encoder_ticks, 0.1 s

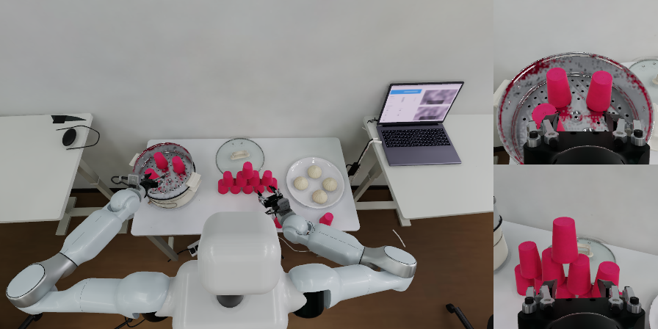R joints -29 20 -37 129 72 -10 37, 478 -140 224, 80 33 -50, 38 -93 0, 60. L joints -8 -4 54 -114 -96 25 -21, 546 354 269, 74 -13 -66, -17 -99 1, 61. Camera -93 -48 1414, 51 -1 -86, -3 -100 -1
1722,2276,1626,3516,2869,1929,2464,60,1955,2003,2663,746,952,2337,1807,61

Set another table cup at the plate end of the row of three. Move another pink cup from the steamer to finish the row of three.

1625,2175,1567,3533,2797,2060,2444,61,1962,2042,2667,775,946,2317,1835,62
